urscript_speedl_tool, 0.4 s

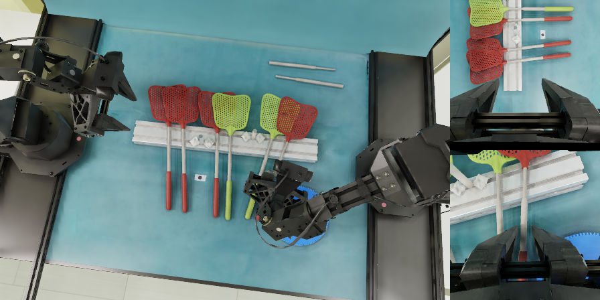R 144 868 191, 15 71 69, 94 11 -32, 21. L -193 656 277, 55 83 -6, -11 0 -99, 61. Camera 897, 1 96 29, 100 -1 0

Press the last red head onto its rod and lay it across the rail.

speedl(in_tool([0.064, -0.011, -0.066, 0.08, -0.10, 0.09]), a=5) # right
rq_move(4) # right
speedl(in_tool([0.000, 0.000, 0.000, 0.00, 0.00, 0.00]), a=5) # left
rq_move(0) # left
